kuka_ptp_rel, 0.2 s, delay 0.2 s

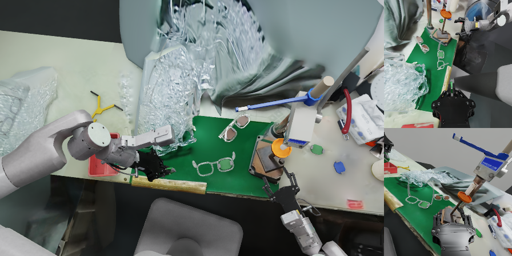R joints 5 77 -61 -115 24 -22 -22, 369 -184 133, 78 59 -20, 62 -68 40, 60. L joints -58 82 67 -127 -73 51 -30, 286 136 176, 5 -63 -77, -85 -43 29, 5. Camera 195 28 1003, 27 8 -96, 30 -96 0

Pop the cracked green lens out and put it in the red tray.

R: PTP_REL {A1 -0.13, A2 -1.99, A3 5.03, A4 0.18, A5 11.36, A6 8.60, A7 -1.01}
R: GRIP(60.1)
L: PTP_REL {A1 0.75, A2 3.83, A3 1.64, A4 2.51, A5 12.13, A6 -5.29, A7 -7.85}
L: GRIP(0.0)
